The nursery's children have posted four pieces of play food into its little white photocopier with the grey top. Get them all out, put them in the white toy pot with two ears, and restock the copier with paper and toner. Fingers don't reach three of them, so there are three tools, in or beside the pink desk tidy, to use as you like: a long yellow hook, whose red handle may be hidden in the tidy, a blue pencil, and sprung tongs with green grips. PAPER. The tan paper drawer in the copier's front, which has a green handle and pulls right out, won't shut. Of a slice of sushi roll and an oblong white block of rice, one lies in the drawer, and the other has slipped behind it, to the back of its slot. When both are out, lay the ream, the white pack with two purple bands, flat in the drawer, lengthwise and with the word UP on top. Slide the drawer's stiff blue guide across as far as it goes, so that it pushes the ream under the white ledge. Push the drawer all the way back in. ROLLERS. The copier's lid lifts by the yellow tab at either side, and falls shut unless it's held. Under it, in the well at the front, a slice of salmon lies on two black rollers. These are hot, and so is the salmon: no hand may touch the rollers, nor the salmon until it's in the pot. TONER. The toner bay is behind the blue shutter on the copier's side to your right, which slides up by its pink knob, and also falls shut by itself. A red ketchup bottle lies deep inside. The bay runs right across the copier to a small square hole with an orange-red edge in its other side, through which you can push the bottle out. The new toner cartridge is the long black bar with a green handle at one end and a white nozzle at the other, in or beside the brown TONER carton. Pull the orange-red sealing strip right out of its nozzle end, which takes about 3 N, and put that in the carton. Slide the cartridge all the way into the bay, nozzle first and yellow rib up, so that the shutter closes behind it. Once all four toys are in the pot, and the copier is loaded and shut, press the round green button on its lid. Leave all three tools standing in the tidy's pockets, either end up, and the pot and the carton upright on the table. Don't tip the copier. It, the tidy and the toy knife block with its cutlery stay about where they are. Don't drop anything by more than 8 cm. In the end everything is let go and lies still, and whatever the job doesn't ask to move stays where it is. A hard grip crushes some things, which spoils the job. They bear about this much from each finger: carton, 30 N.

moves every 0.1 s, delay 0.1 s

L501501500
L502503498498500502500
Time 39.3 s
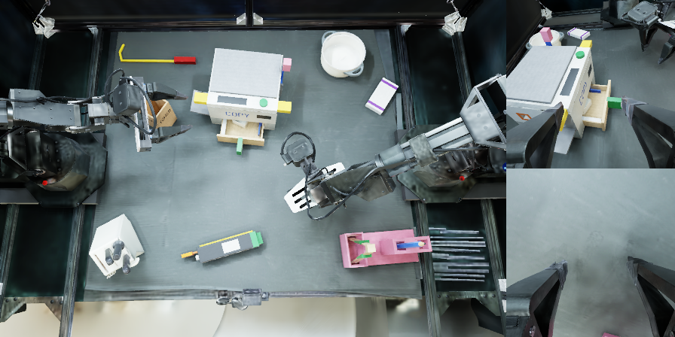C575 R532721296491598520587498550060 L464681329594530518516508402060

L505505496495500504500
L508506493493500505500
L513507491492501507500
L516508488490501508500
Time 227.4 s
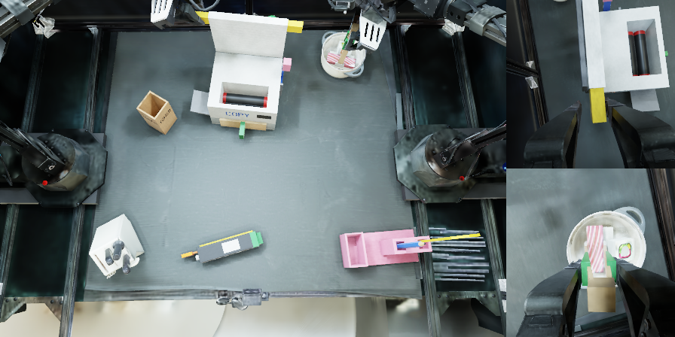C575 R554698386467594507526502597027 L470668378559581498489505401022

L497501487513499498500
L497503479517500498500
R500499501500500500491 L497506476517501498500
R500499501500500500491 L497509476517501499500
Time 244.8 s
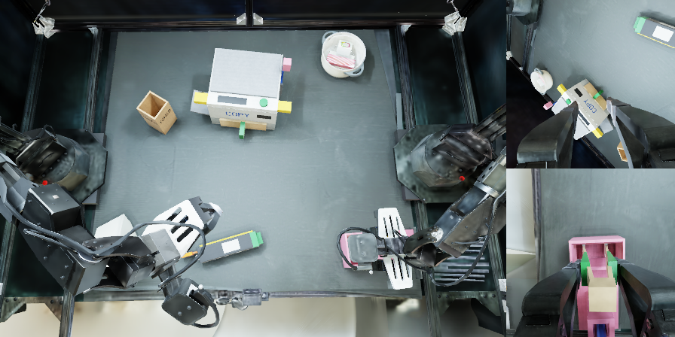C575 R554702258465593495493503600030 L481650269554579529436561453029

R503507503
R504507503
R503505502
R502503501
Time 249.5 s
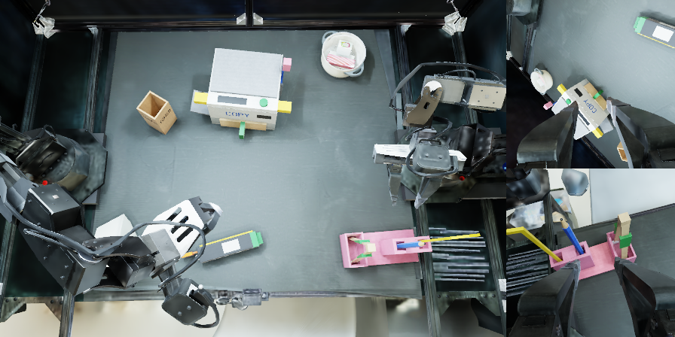C575 R569674276500557418402515511034 L481650269554579529436561453029

R507524490489482504500
R509529486490485503500
R509527484491487503500
R507522486493490502500
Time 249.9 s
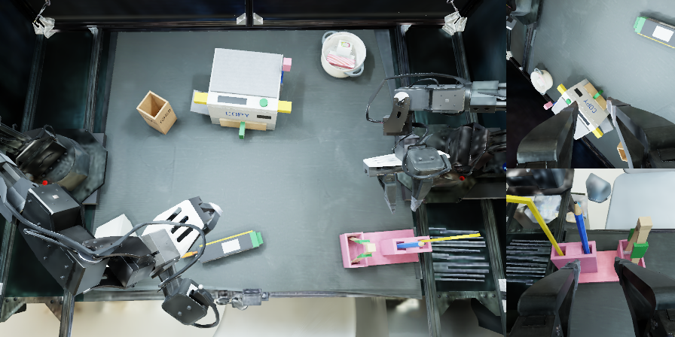C575 R572682273515549414401509488034 L481650269554579529436561453029

R505518488494492501500
R505515490495494501500
R504512491495496500500
R503509493496497500500
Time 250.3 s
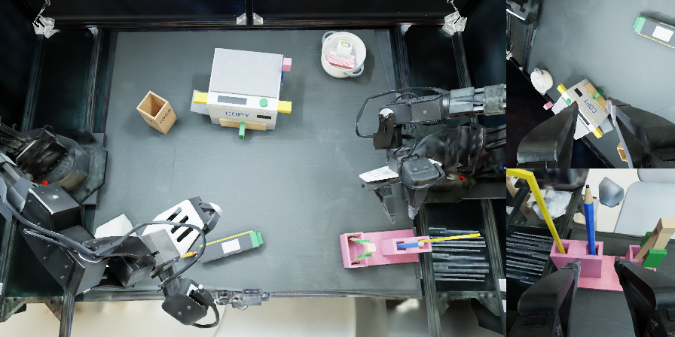C575 R574689269523545414403505477034 L481650269554579529436561453029

R502507494496498500500
R502505495497498500500
R502504495497498500500
R502503495497498500500
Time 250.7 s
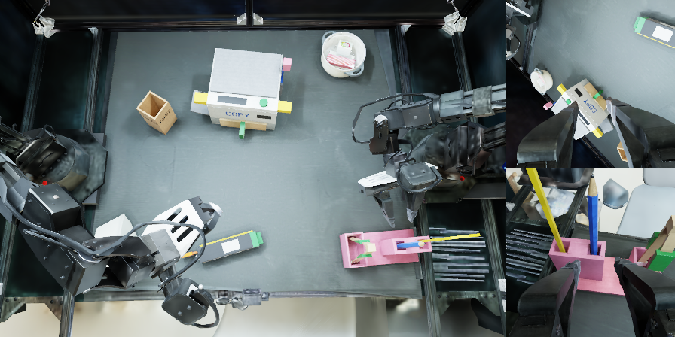C575 R575692268526544414404504473034 L481650269554579529436561453029

R502503495497499500500
R502503496497499500500
R502502496497499500500
R501500497
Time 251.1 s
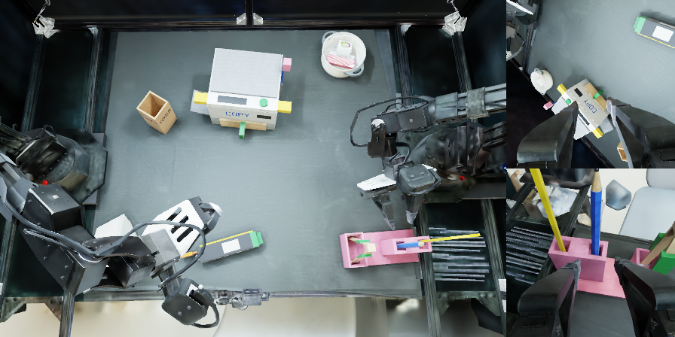C575 R576693267528543414405503470034 L481650269554579529436561453029

R500499498
R500498498
R500498498
R501498498
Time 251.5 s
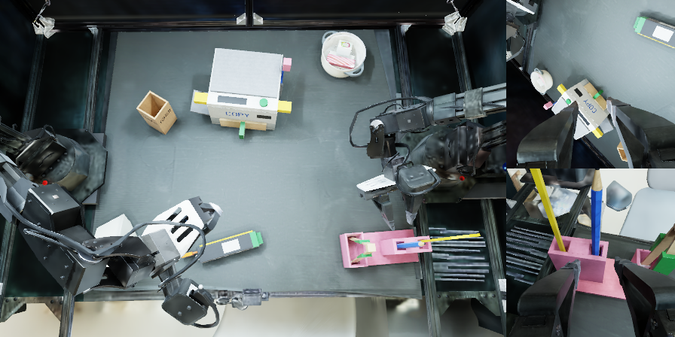C575 R576694267528542414405503470034 L481650269554579529436561453029

R501499499
hold
hold
hold
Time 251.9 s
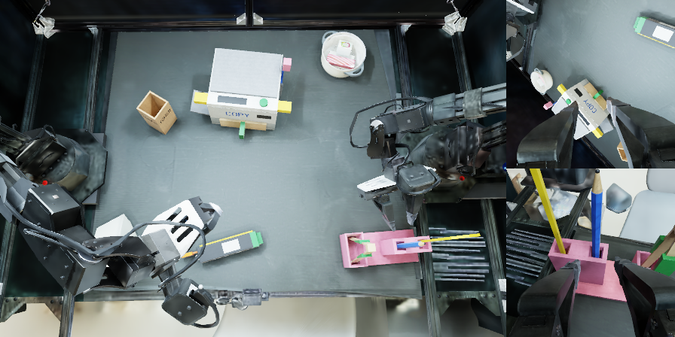C575 R576693267528541413405503470034 L481650269554579529436561453029

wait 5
R502504491
R504507484
R505507486
R504506488
R503506488
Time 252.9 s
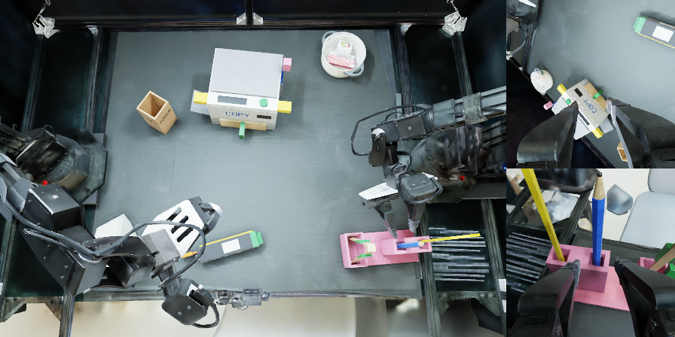C575 R577695262528541413405503470034 L481650269554579529436561453029

R503505491
R503505492
R502504493
R503504492
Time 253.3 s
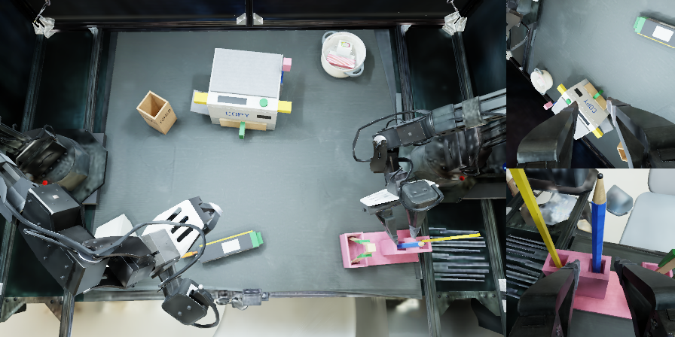C575 R578696259528541413405503470034 L481650269554579529436561453029

R502503495
R501503496
R501503496
R502504495
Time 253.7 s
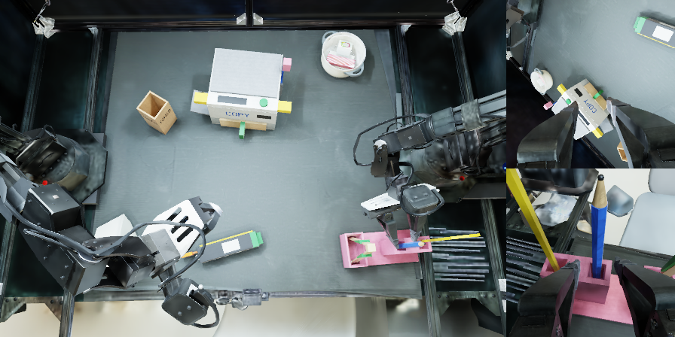C575 R578697257528541413405503470034 L481650269554579529436561453029

R502503495
R503503495
R502502497
R502502499
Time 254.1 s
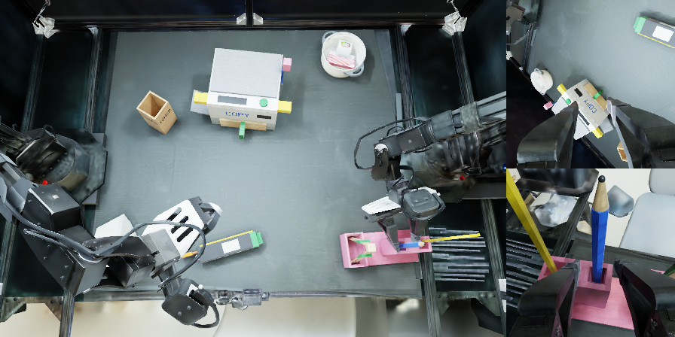C575 R579698256528541413405503470034 L481650269554579529436561453029

hold
hold
hold
R501501500501500500466
R500500500500500500466
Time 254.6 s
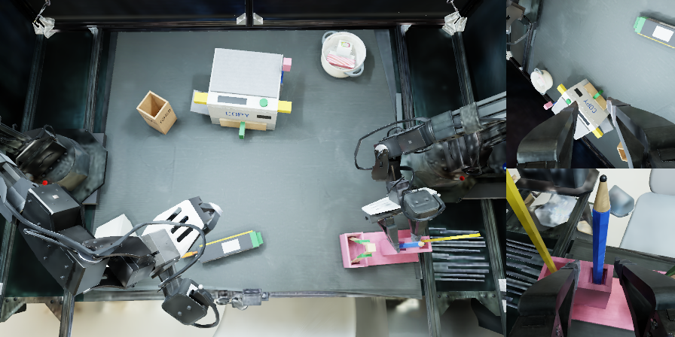C575 R579698256528541413405503470027 L481650269554579529436561453029

R500500500500500500480
R501500500500500500490
R500500500500500500491
R501500500500500500491
R500489500
R500479500
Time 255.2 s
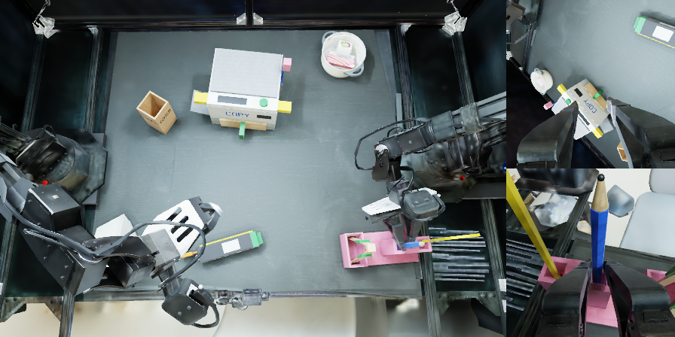C575 R579698256528541413404503471010 L481650269554579529436561453029

R498471500
R497469500
R497468500
R497468500
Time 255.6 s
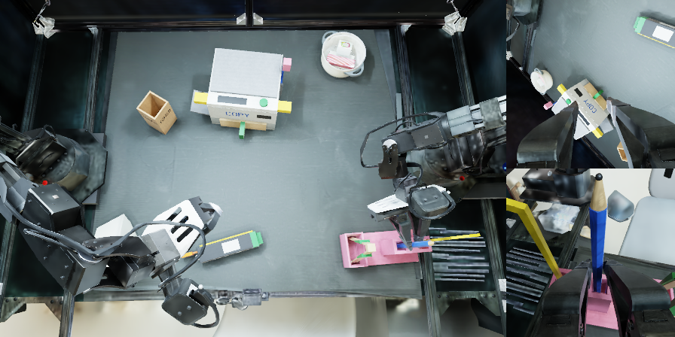C575 R580689256528541413405504471010 L481650269554579529436561453029

R496467500
R496467500
R496467500
R496467500
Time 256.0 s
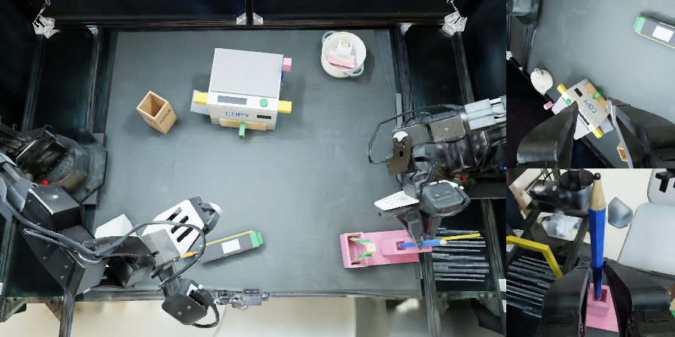C575 R580679256529541413405504470010 L481650269554579529436561453029

R495477500
R495488500
R495495500
R495496500
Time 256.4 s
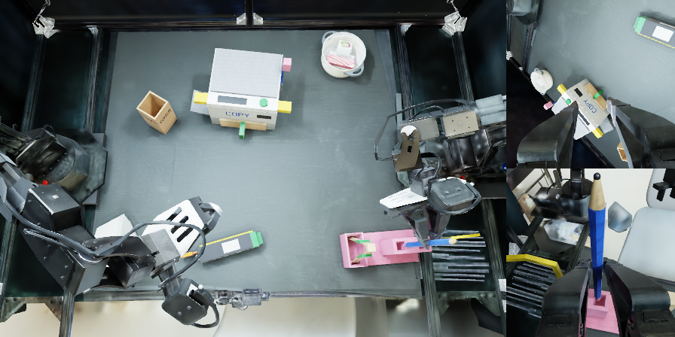C575 R580673256529541413405504469010 L481650269554579529436561453029

R495496500
R495496500
R496497500
R498498500
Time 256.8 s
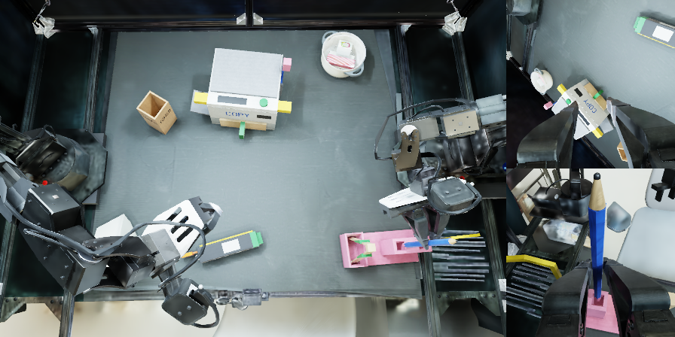C575 R580673256529541413405503470010 L481650269554579529436561453029

R498498500
hold
hold
hold
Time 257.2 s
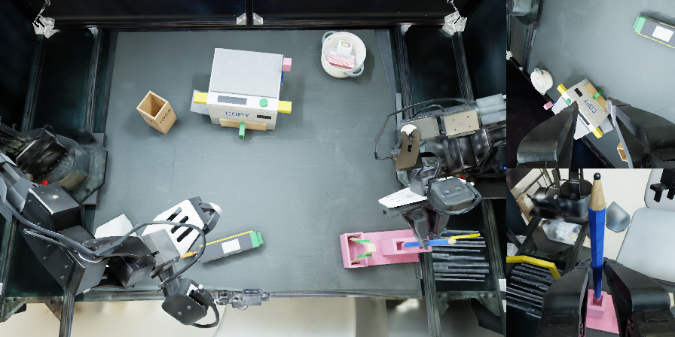C575 R579672255529541413405503470010 L481650269554579529436561453029

hold
R487498507500503496491
R474496514500505492491
R464496520501507490491
R463496521501506489491
R463496521501506489491
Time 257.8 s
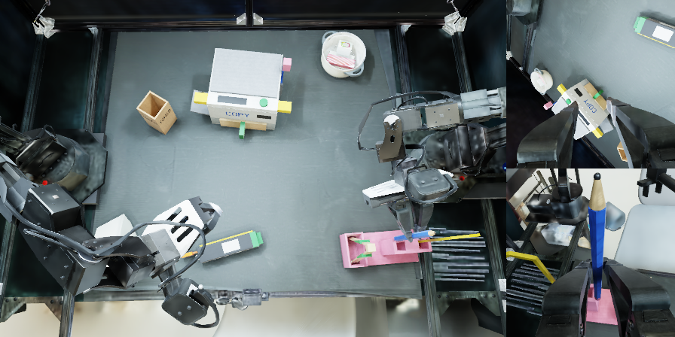C575 R570670260527539412404512476010 L481650269554579529436561453029

R464496520501506489491
R464496520501506489491
R464496521501506489491
R465496521501505490491
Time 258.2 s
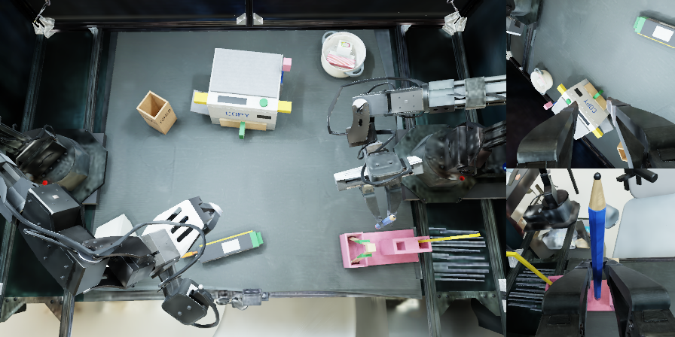C575 R556669266526536410405526483010 L481650269554579529436561453029

R464496521501506490491
R464495520501506490491
R463494520501506490491
R464495520501506491491
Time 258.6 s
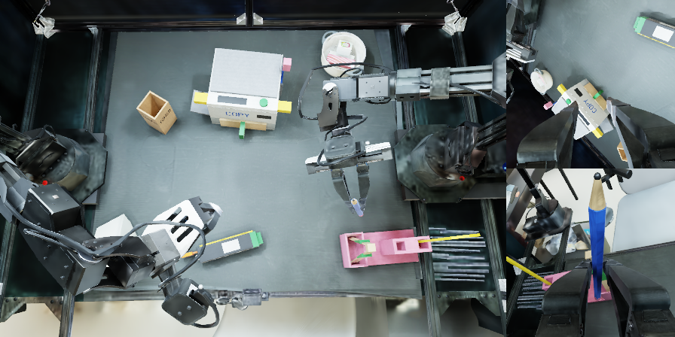C575 R543667273524534409409540491010 L481650269554579529436561453029

R463495519501506491491
R464494518500506491491
R463498512500506490491
R461500507501507490491
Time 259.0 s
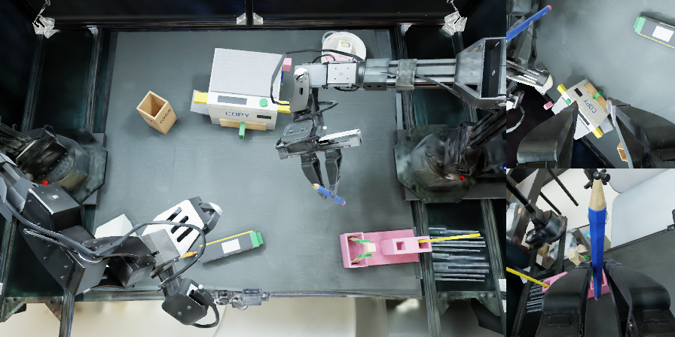C575 R529667278522532408415553498010 L481650269554579529436561453029

R466501504501506492491
R467505497501505493491
R467508490500505492491
R468509485500505492491
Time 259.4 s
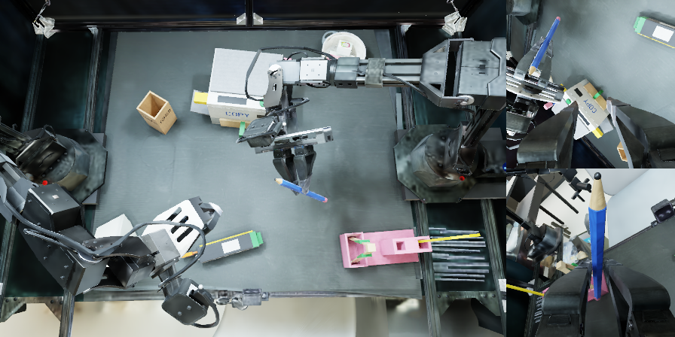C575 R516669280518530406424564506010 L481650269554579529436561453029

R480505487500503496491
R484503488501502498491
R484502489501502498491
R485503489501502498491
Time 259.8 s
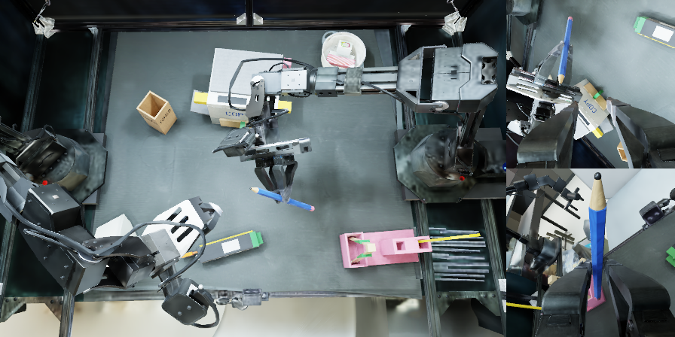C575 R508673276516529406431571510010 L481650269554579529436561453029

R488501489500502499491
R490499491500502500491
R492498492
R493498493500500501491
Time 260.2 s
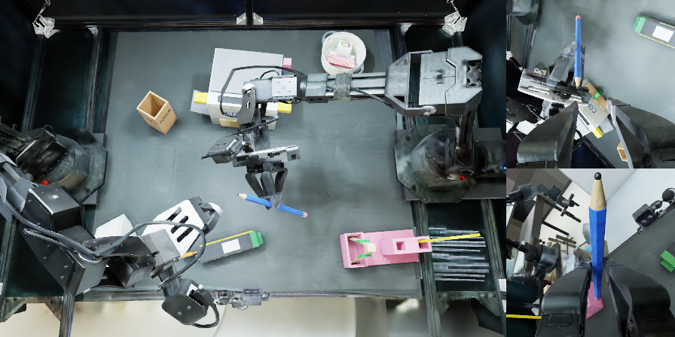C575 R504676274515529405434574513010 L481650269554579529436561453029

R495497493500500501491
R495496494501500501491
R496496493501500501491
R496497493
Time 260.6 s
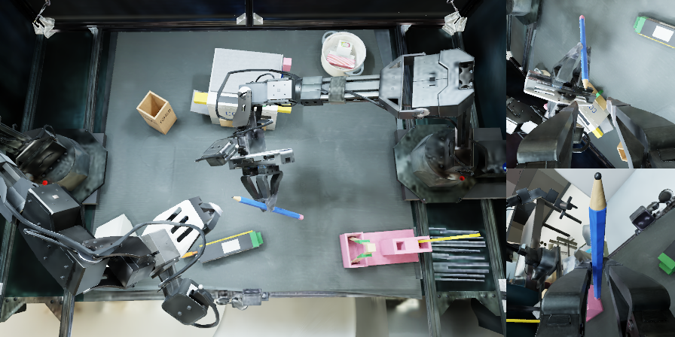C575 R502677273514529405436576513010 L481650269554579529436561453029

R497497494500500502491
R498495495
R499493496
R500493496
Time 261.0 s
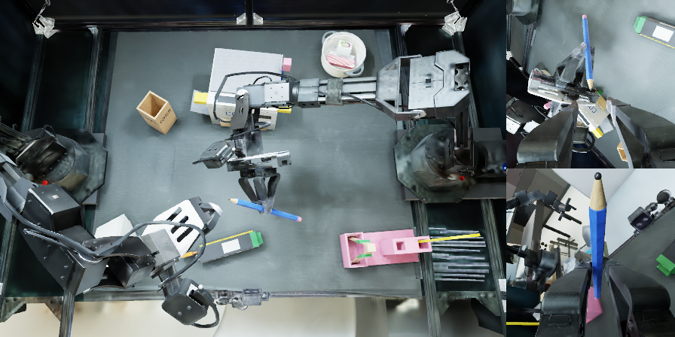C575 R501677272514529405437577514010 L481650269554579529436561453029

R501494496
R501494496
R501493497
R501494498
R500494500
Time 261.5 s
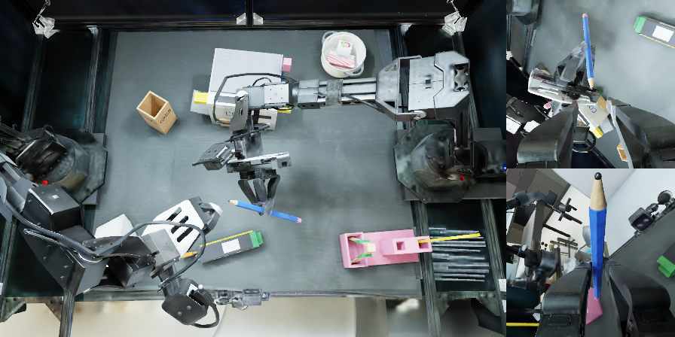C575 R501677271515529405437577513010 L481650269554579529436561453029

R501495500
R500496500
R500497500
hold
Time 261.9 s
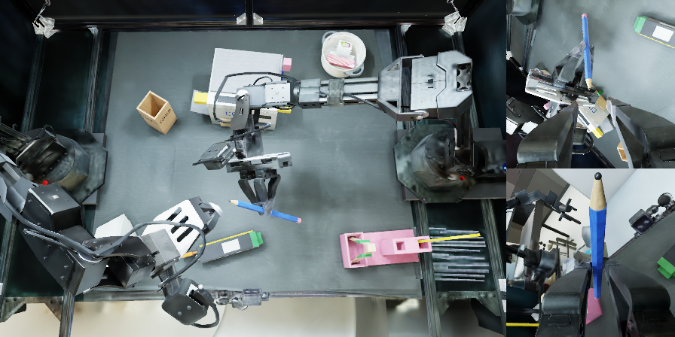C575 R501676271514529405436576514010 L481650269554579529436561453029

hold
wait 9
L509511504
L517523509
L516524510
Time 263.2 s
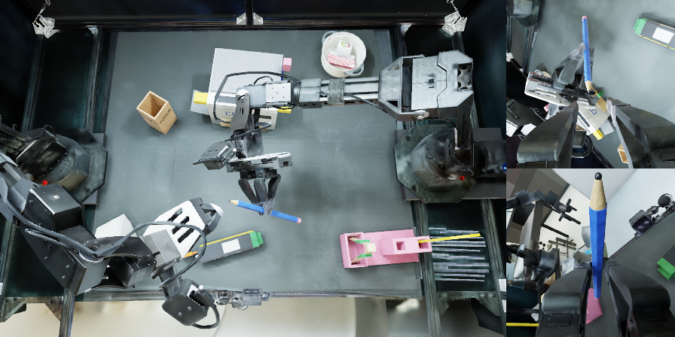C575 R501676271514529405436575513010 L482651269555579528436561454029

L518528512
L517529511500499502500
L514526509
L513523509
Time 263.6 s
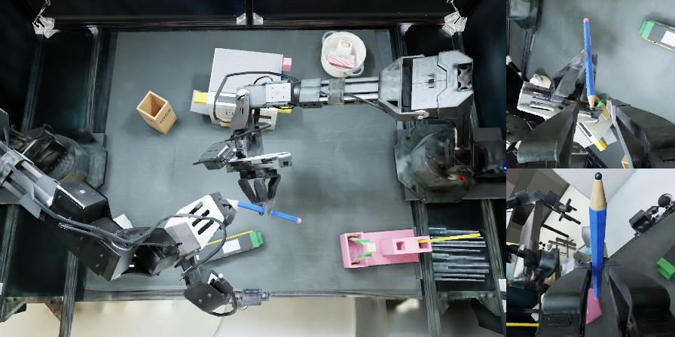C575 R501676271514529405436575513010 L488658272555579528436561454029

L511521507
L509519505
L508517506
L507516506
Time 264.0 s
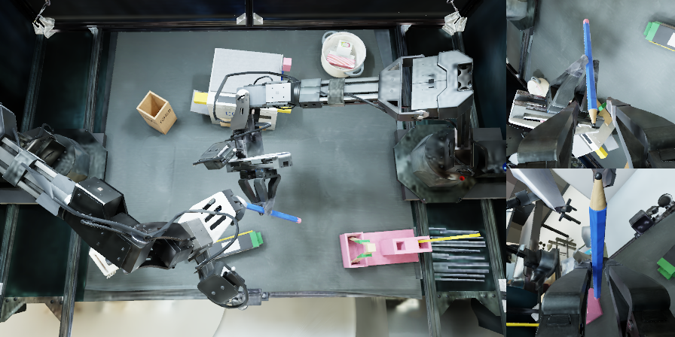C575 R501676271514529405436575513010 L491663274555579528436561454029

L506514506
L505511505
L504510505
L505511506
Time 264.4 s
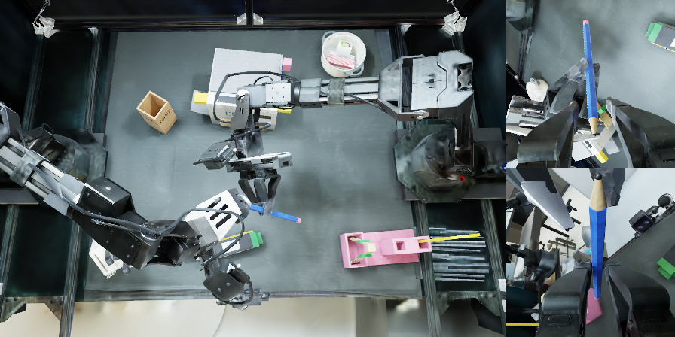C575 R501676271514529405436575513010 L493666275555579528436561454029

L506512506
L505513506
L504510505
L502508503
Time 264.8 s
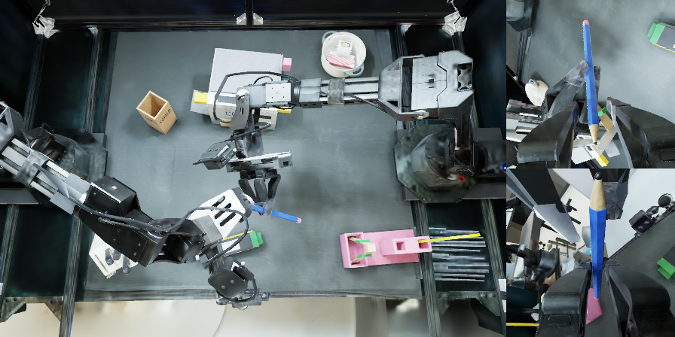C575 R501676271514529405436575513010 L494668275555579528435561454029

L501507503
L501506504
L501506503
L501505503
L500505503
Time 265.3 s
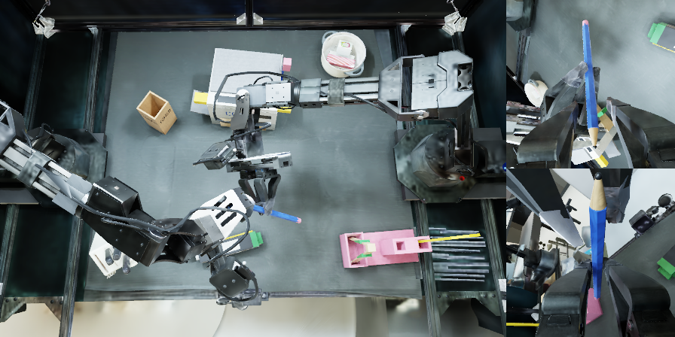C575 R501676271514529405436575513010 L494668276554579528435561454029

L500503502
hold
hold
hold
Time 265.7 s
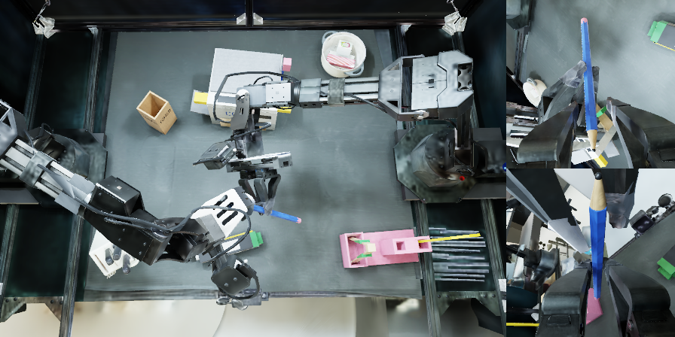C575 R501676271514529405436575513010 L494669276554579529435560453029

hold
L500499500500499500471
L500500500500500500471
L500499500500500500485
L500500499499500500490
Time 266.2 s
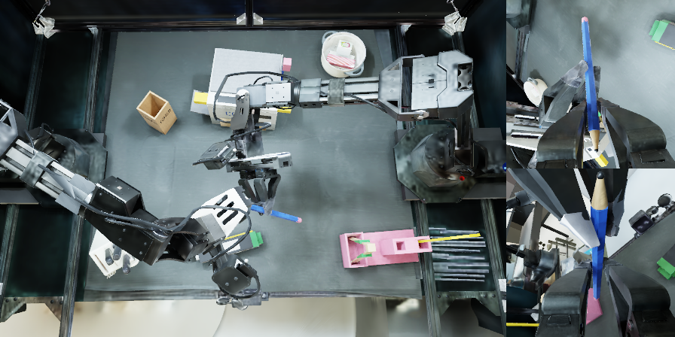C575 R501676271514529405436575514010 L495669277554579529436561453010

L500499499499500500490
L500500499499500500490
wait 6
R500500499500500500514
R500500499500500499514
R499500500500500500511
hold
